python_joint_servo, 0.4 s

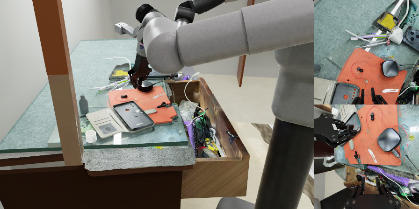R joints 91 39 -121 -65 101 52 44, 458 -124 77, -16 65 -75, 43 -64 -64, 27. L joints -72 17 80 -73 -131 50 63, 533 17 77, 29 -11 -95, -33 -94 0, 17. Camera 12 823 522, 42 -77 -49, -88 -48 0
right.servo_j([1.586, 0.677, -2.118, -1.126, 1.762, 0.902, 0.776])
right.gripper.move(0.027)
left.servo_j([-1.255, 0.290, 1.404, -1.281, -2.285, 0.872, 1.106])
left.gripper.move(0.017)

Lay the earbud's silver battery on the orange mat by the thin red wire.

finish()
